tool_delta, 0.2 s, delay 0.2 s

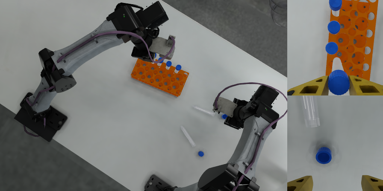R 353 914 10, 1 100 2, 40 -2 92, 51. L 33 801 222, 35 92 -18, -29 -7 -95, 20. Camera 971, 0 100 9, 100 0 0

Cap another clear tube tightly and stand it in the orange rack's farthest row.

R500492501504500500501 L497490490507498499488
